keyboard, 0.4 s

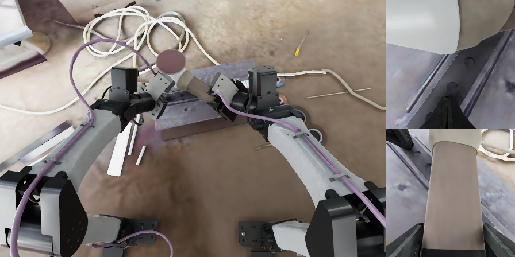R 49 574 295, -63 59 50, 51 -17 84, 50. L -109 606 308, 50 72 48, 70 -1 -72, 0. Camera 732, -3 95 32, 100 3 0

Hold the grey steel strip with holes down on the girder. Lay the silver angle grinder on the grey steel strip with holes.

R> d3 f10 s8 k1 x43
